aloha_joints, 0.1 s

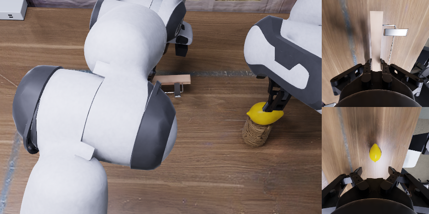R joints -29 -11 35 -139 18 127 38, 455 -171 238, -3 14 -99, -100 -3 3, 85. L joints -24 34 9 -97 4 114 29, 583 114 108, -24 23 -94, -97 0 24, 26. Camera -11 77 1036, 47 -1 -88, -1 -100 0
[-0.419, 0.596, 0.158, -1.698, 0.068, 1.988, 0.503, 0.31, -0.498, -0.199, 0.603, -2.420, 0.321, 2.208, 0.656, 1.00]

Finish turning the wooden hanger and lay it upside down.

[-0.421, 0.694, 0.166, -1.640, 0.081, 1.994, 0.501, 0.00, -0.534, -0.210, 0.656, -2.490, 0.177, 2.313, 0.776, 1.00]
